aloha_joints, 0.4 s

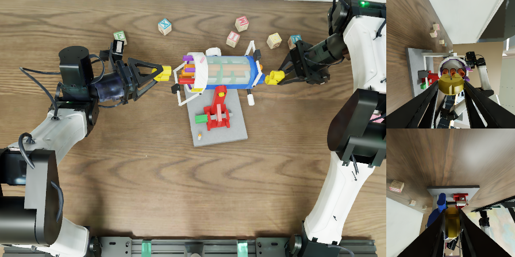R joints -9 134 123 -90 -35 68, 422 -218 125, -9 58 -81, -99 -16 0, 22. L joints -1 98 48 22 61 -61, 398 96 179, 41 -88 -23, 4 -23 97, 45. Camera 40 33 856, 32 -3 -95, 0 -100 4
[-0.019, 1.713, 0.842, 0.386, 1.070, -1.071, 0.44, -0.159, 2.346, 2.139, -1.577, -0.608, 1.188, 0.22]

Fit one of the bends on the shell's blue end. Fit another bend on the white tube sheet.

[-0.020, 1.726, 0.843, 0.383, 1.072, -1.064, 0.00, -0.152, 2.344, 2.165, -1.581, -0.579, 1.208, 0.00]
